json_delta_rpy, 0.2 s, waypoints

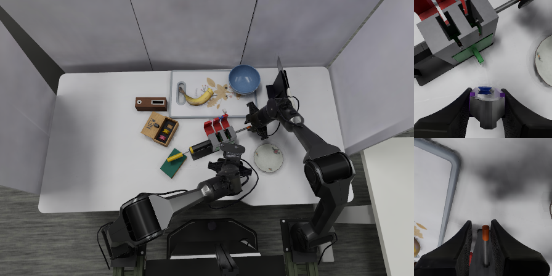R 397 -148 65, 9 26 -96, -92 -35 -18, 21. L 244 -59 98, 43 -9 -90, -19 -98 0, 32. Camera 59 30 998, 30 -1 -95, -2 -100 0

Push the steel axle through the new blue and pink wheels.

{"right": {"position": {"x": -3.7, "y": -0.9, "z": -4.0}, "rotation": {"roll": -0.1, "pitch": 0.5, "yaw": 0.0}, "grip": 0.20}, "left": {"position": {"x": 1.3, "y": 0.7, "z": -8.1}, "rotation": {"roll": -0.3, "pitch": 0.1, "yaw": 1.1}, "grip": 0.31}}
